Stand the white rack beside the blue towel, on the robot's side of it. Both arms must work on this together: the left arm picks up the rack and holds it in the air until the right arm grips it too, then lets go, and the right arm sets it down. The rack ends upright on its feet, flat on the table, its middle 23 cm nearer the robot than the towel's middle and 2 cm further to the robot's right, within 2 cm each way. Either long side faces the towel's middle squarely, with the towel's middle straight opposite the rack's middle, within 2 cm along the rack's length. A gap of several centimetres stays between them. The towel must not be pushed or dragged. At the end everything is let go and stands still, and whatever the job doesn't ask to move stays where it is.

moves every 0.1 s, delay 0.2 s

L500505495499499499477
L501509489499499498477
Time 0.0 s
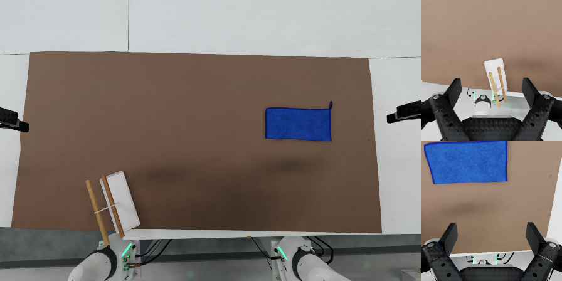C585 R620605271500600494600499492088e602548158 L386599262503599485599499514088e388549156

L502518477497498497478
L503525467497497495494
L504528461497496494500
L504529456498495493500
L504530454499494493500
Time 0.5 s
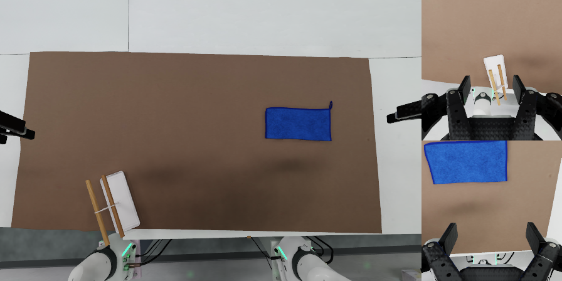C585 R620605271500600494600499492088e602548158 L386604258505598480599498515065e388549154

L504529454499494493500
L505530454499494493500
L506530454499494493500
L506530457499494494500
L506530457499494494500
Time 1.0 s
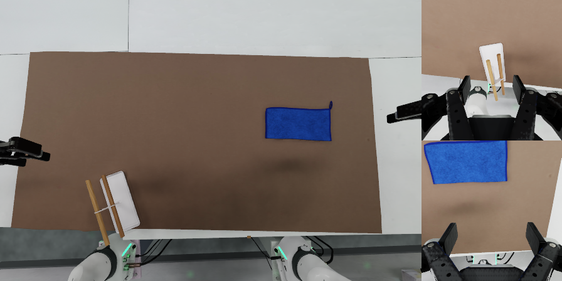C585 R620605271500600494600499492088e602548158 L386615244512596474598493520065e388548144

L506531457499494493500
L506530458500494493500
L506530458500494493500
L506531458500494493500
L507530459500495493500
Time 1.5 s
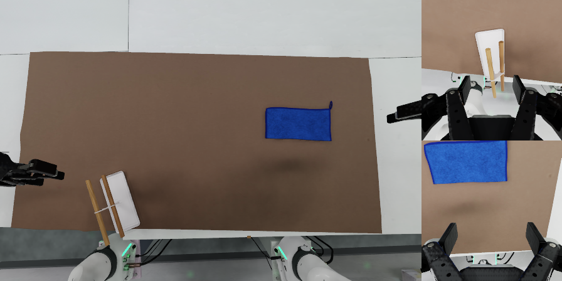C585 R620605271500600494600499492088e602548158 L387626230519593469596489526065e388548134

L508530464500495493500
L509528470501496494500
L509524476501497495500
L508520481502497495500
L507515485502497495500
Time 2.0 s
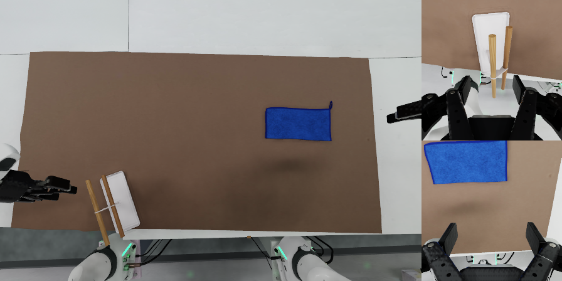C585 R620605271500600494600499492088e602548158 L389638218526590466594485532065e389548126

L506512487503497496500
L504507490503498496500
L505506492504498497500
L505506494504499497500
L506507494503498497500
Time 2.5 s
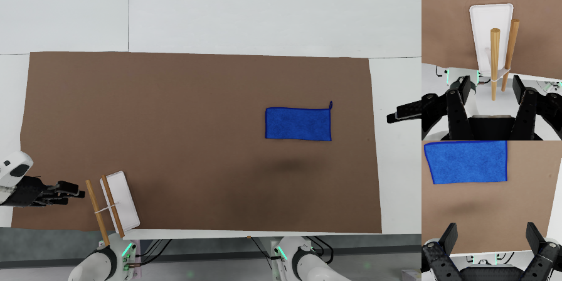C585 R620605271500600494600499492088e602548158 L391644214529589464593484534065e389549125

L506507494503498496500
L506507494503498496500
L505505496503499497500
L503502497504499497500
L503500498504499497500
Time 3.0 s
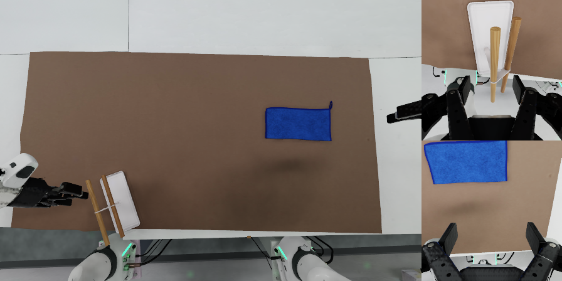C585 R620605271500600494600499492088e602548158 L392646212530588464592483535065e389549124

L503499498504499497500
L503499498504499498500
L502499498504499498500
L502499497503499498500
L501499497
L500499498
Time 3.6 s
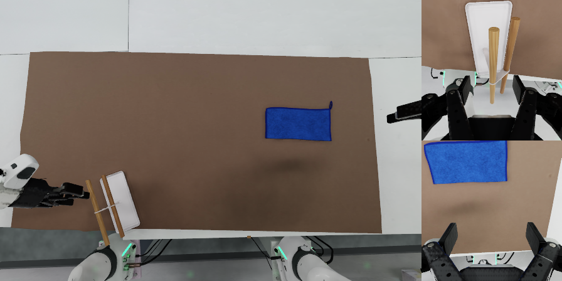C585 R620605271500600494600499492088e602548158 L392647212532588466592481535065e389549123

hold
hold
hold
hold
hold
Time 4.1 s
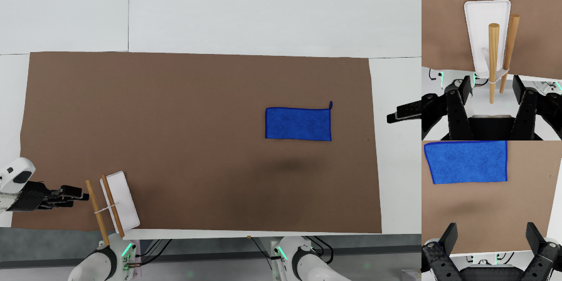C585 R620605271500600494600499492088e602548158 L393646211533589468591479535065e389550120

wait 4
L502506500
L504511498
L508519496
L510525494
L510523494
L510521494
L509517495
L509515496
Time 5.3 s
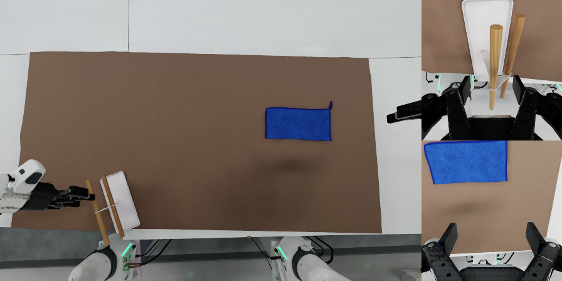C585 R620605271500600494600499492088e602548158 L394652209534589468591479536065e389550120

L508513496
L507512497
L506510497
L507509498
L507509498
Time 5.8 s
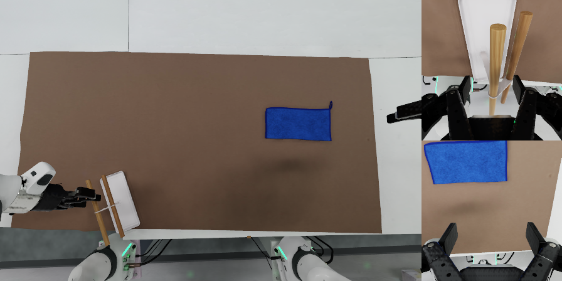C585 R620605271500600494600499492088e602548158 L396657208533588468591479536065e390550120

L507508498
L506507498
L505504499
L504503500
L504502501
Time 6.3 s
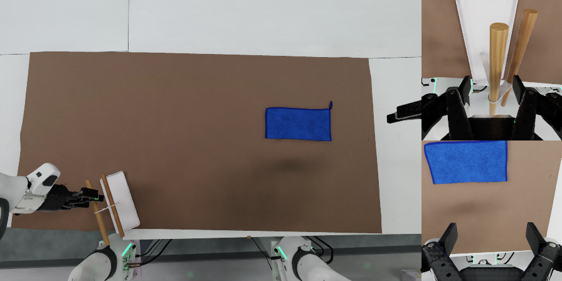C585 R620605271500600494600499492088e602548158 L397659207534588468591479536065e390550120

L504502501500501501460
L504502501500501501460
L504502500500501500460
L502501500500500500460
L501501500500500500469
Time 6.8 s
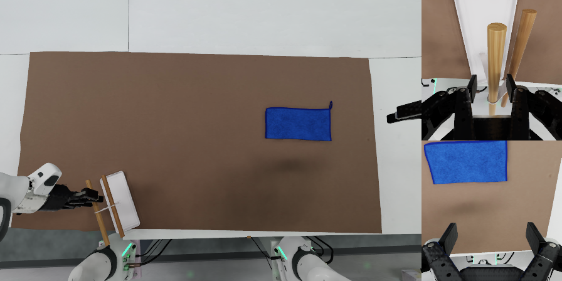C585 R620605271500600494600499492088e602548158 L397660207533589468591479535039e390550120

L500500500500500500480
L500500500500500500485
L500500500500500500485
L500500500500500500485
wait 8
R493501498500502501476 L500492500
R487502496499504502476 L500484500
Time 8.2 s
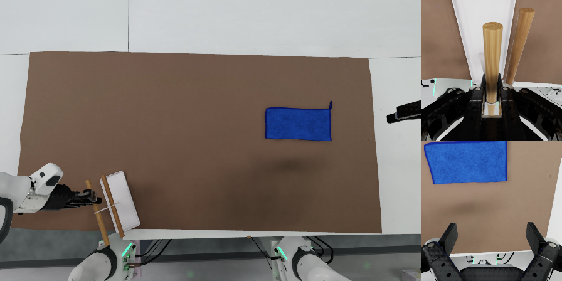C585 R620605271500600494600499492088e602548158 L398660207533589468591479535016e389550120

R473504492499509503478 L507471503500496500490
R460506488498513505494 L514458505500492500490
R453506484499515506500 L519449506499490500490
R450505480499516507500 L529453507500486501490
R450504478499516508500 L537461508500483501490
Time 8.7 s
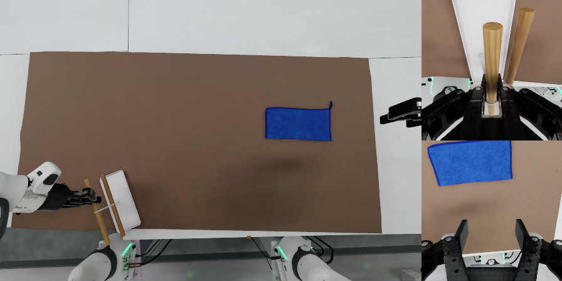C585 R614607271499600493599500485064e601548157 L400656208535588468590479538016e390550120

R452503478499516508500 L541469508500482501490
R452504479500516507500 L543477508500482501490
R452505480500517507500 L543482511501481501490
R453505481500516507500 L542485512501481501490
R452505481500516507500 L542487512501480501490
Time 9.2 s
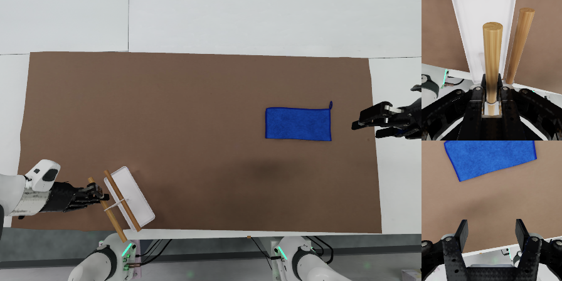C585 R597609265490599490594506466064e600547153 L414648213540588475581479555016e391551116

R452505481500517507500 L543488512501480501490
R454505482501517507500 L541488511501480501490
R453505481501517507500 L542488511501480501490
R453505481501517507500 L543488511501480500490
R454505481500517507500 L541488511502481500490
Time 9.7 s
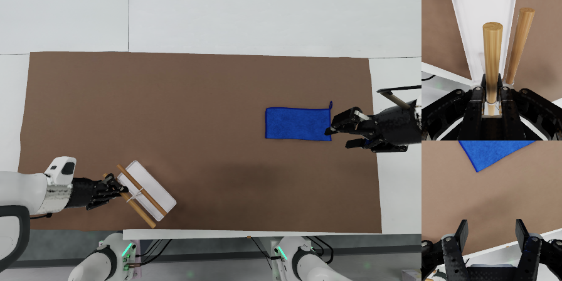C585 R581611260483598491585510449064e598546147 L431646219544588484566480572016e393551115

R453505481500517507500 L542489511502481500490
R453505481500517508500 L543489512501480500490
R455505482500516508500 L542489512501480500490
R455505481500517507500 L543489513501480500490
R454504481500517507500 L544488515501480500490
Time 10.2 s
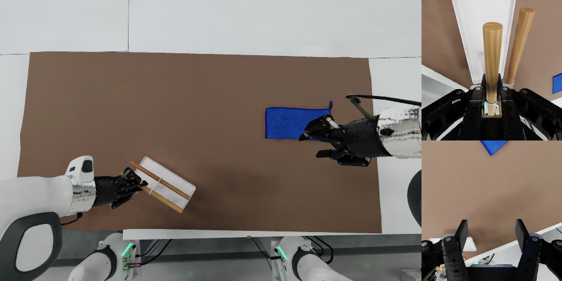C585 R564614255474596493573515433064e597546141 L447646224546589495548480585016e395552115

R455504481500517507500 L544488516500481499490
R455504481500517507500 L546487518500482498490
R455504481500518507500 L549487521500481498490
R457504482500517507500 L549487522499482498490
R457505482500517507500 L551488523499482498490
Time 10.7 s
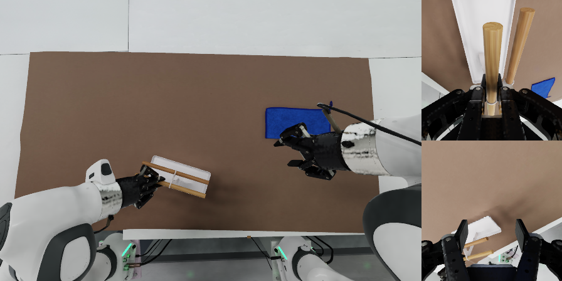C585 R547617250467594497558517420064e596546136 L462645228544590508527479594016e399552114

R456506482500517507500 L551488524499482497490
R458506483500517507500 L548488525499482498490
R463510486500516507500 L544488524499483498490
R470512488500515506500 L539488523500485499490
R476512491500513506500 L532489522500487500490
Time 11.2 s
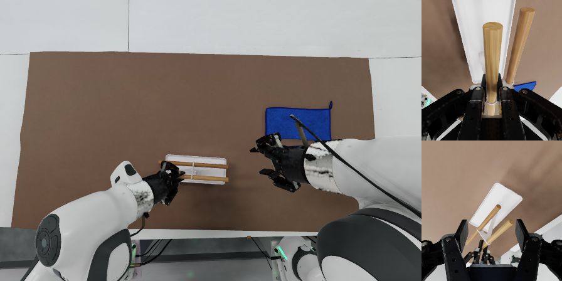C585 R530620246461592502540519410064e595546132 L479644233542589518504479598016e403551120

R481510493500511505500 L526489520500489500490
R484507494501509504500 L522489519500491500490
R487505494501508504500 L518489518501493500490
R490502495501506504500 L513489515501495501490
R492502496501506503500 L512490514501496501490
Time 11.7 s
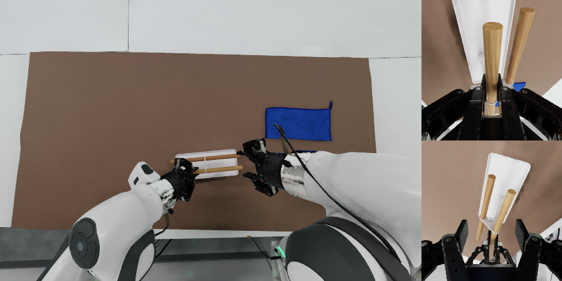C585 R522625244458591506528519406064e594546130 L490644237540589523489480597016e407551126

R494502497501506503500 L511490513501496501490
R493503497501506503500 L512489514501496500490
R493505497501506504500 L513489514501496500490
R493505497501505503500 L512490514501496500490
R494502497501504503500 L509490513501497501490
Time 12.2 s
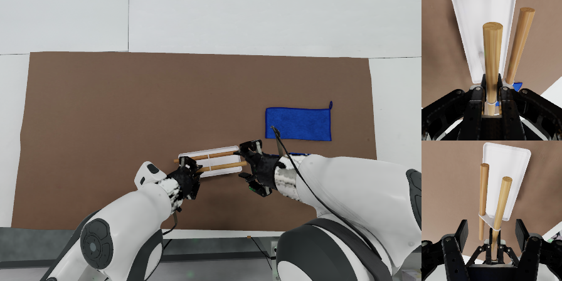C585 R520627244457590508523520405064e594546130 L493644238539589524485480597016e408551128

R495500497501503503500 L507490512
R496498498500503503500 L505490511
R496497498501503502500 L504490511
R497497498501502502500 L504490510
R497497498501502502500 L504490510
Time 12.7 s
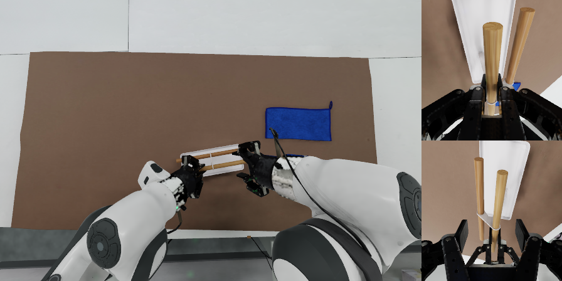C585 R519629243457590509521520404064e594546130 L495644239538589525483480596016e409551129

R497497497 L504491508
R499498497 L503494505
R500498497 L501498502
R501498498
L499502498
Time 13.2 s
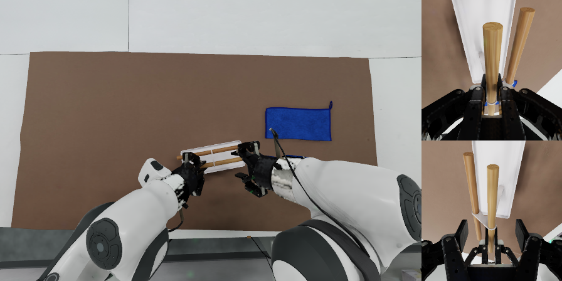C585 R518629243455589510519520404064e594546129 L496641242538589527482479596016e409551131

L499501497
L499501498
L499500498
hold
hold
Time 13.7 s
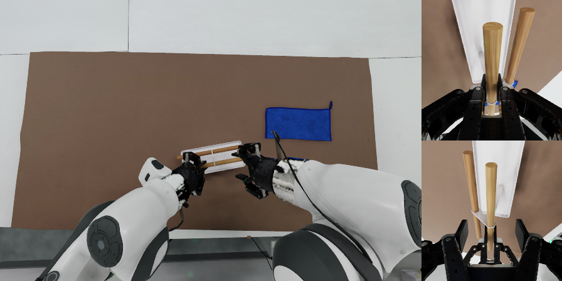C585 R518628243455589511519521404064e594547128 L496641242538589526482479596016e409550131

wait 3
R497506502
R494510502499500501500
R489519504
R486524505499501502500
R486524506
R486523506
R487520507
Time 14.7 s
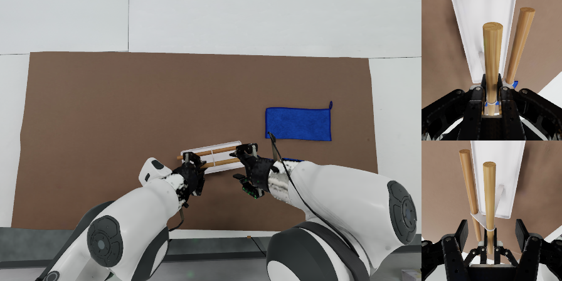C585 R516632243454588511517521404064e593546129 L496642241538589526482479596016e409550131

R488517506
R489515506
R490513505
R491511505
R492511504
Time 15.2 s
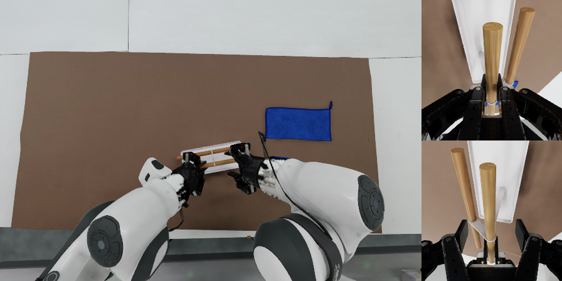C585 R513638243454588511516521403064e592546133 L496641241538589526482479596016e409550131

R491511504
R492511504
R493509504
R494507504
R495505504
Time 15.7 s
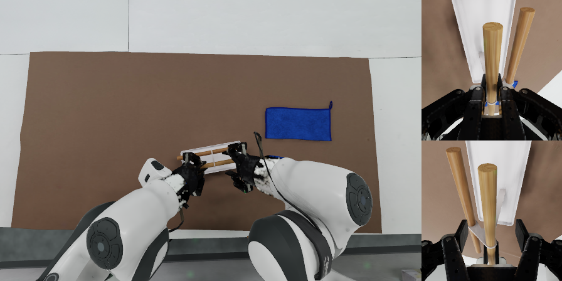C585 R512640244454588511516520403064e592546135 L496641241537589526482479596016e409551131

R495504503
R495503503500498501460
R496502503500498501460
R497500503500499500460
R498498503500499500460
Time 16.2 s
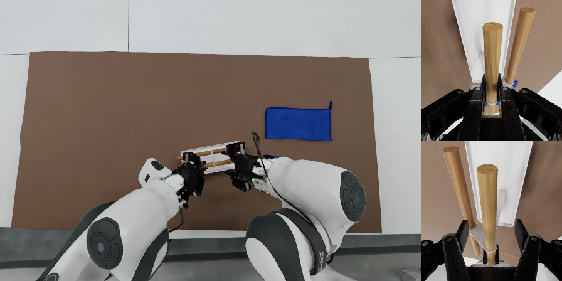C585 R511642244454588511517520403055e591546137 L496641241537589526482479596016e409551131

R499497502500499500469
R500498501500500500478
R501498500500500500485
R501498500500500500485
R501498500500500500485
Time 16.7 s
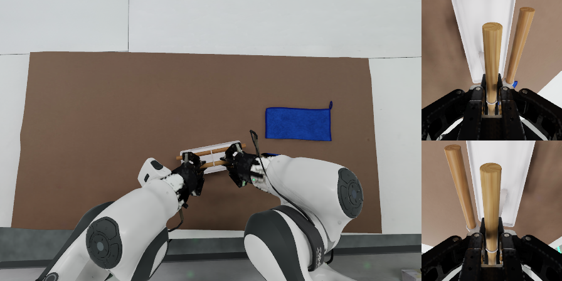C585 R510642245453588510517520404016e591546138 L496641241537589526482479596016e409551131

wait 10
L500500500500500500540
L500500500500500500540
L500500500500500500540
L498500501500500500537
L496499502500499500525
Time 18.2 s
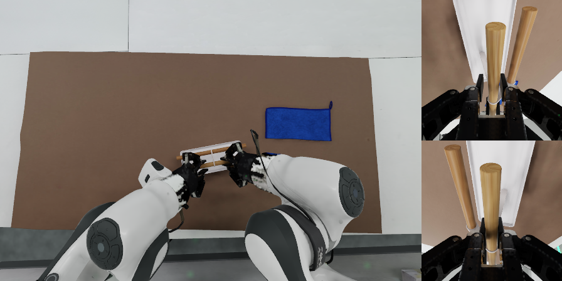C585 R510642245453588510517520404016e591546138 L496641241537589526482479596033e409551130

R500501498 L496498502500499499513
R500501498 L493490499
R500501498 L490483496
R506501497 L484473491
R511501497 L479464488
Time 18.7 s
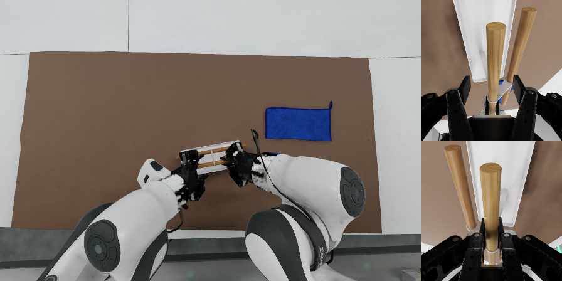C585 R510642245453588510517520404016e591546138 L496640241538589527481479596065e409551129

R515502496 L478462487
R530502494 L473463491
R542503491 L470467494
R551502489 L466471498
R540500489 L475483499
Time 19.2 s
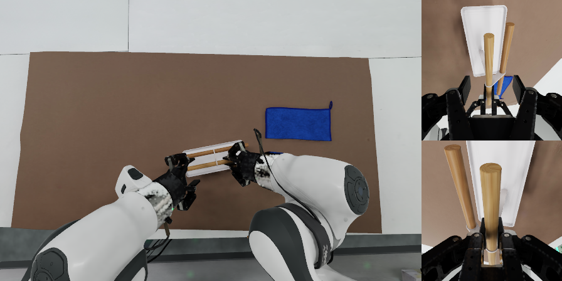C585 R514642245453588510518520404016e592546137 L489627239538588528480479596065e407552118

R540499488 L473487502
R541500487 L471489504499503500500
R547501487 L465488506499503500500
R537501490 L472492504
R538500489 L470491504
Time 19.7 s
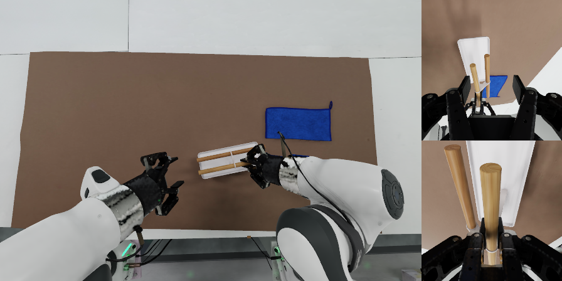C585 R529643243455589509519520404016e595546131 L478617240537588529479478595065e405554112

R539500489501501501490 L468491504
R545501488 L463488506499502501500
R537501490 L470492504499502502500
R539501489 L476496504499502502500
R542502488 L481499503499502503500
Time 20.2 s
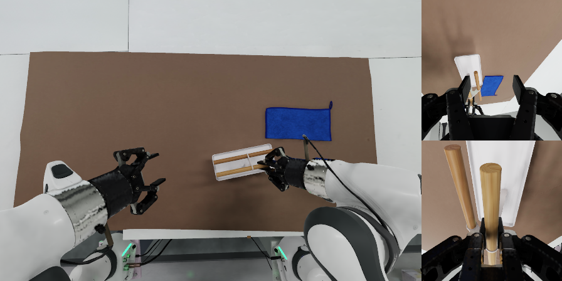C585 R543644241454588510518520404016e597547125 L467611242539588528479478595065e404554110

R548502487 L482500504499502503500
R539502489 L484501504499502503500
R542502488 L487503504499502504500
R543503488 L489504503499503504500
R550503487 L491505503499503504500
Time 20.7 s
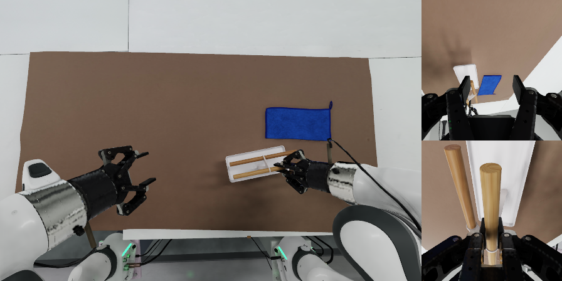C585 R557644240452587510517521404016e598548121 L463609243540587528479479595065e403555109

R540503488 L491505503499502504500
R541502488500500498490 L491504503499502504500
R542503487 L492503503499502503500
R548503486 L495502504
R538502488 L498502503
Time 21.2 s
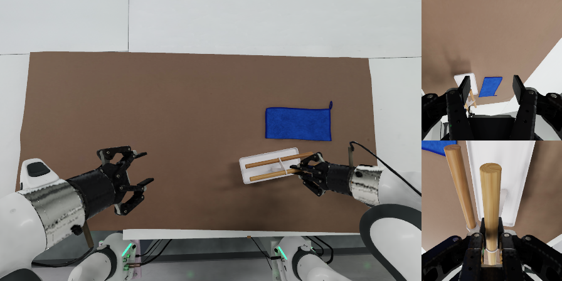C585 R571645238453588510517521404016e599548118 L461609243539588527481479596065e403555109

R539502488 L501501503
R541503487 L502502502
R547504486500500498490 L503501502
R537503488 L503502502
R538502488 L503502502
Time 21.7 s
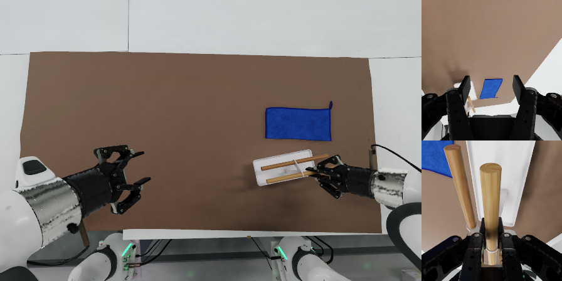C585 R585646236453588510518521404016e599548117 L460609243538589527482478596065e403555109

R540503488 L502502502
R546503487 L502501501
R537502489
R538505491
R539509492
